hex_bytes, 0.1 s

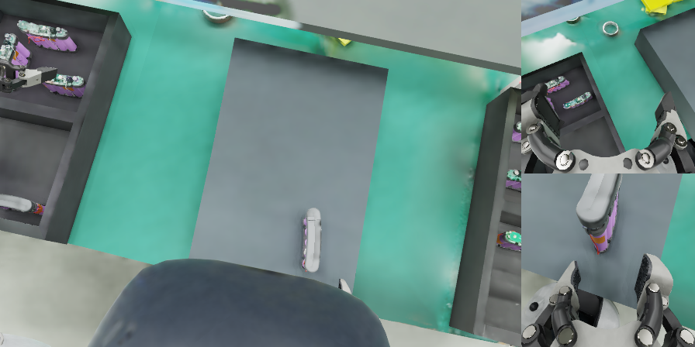R 118 903 -28, -12 52 84, 99 -1 15, 73. L -383 669 358, 48 58 66, 81 0 -58, 121. Camera 1068, 0 98 22, 100 0 0

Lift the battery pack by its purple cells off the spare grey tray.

81F7D48767C27CD828655800800800800800800000
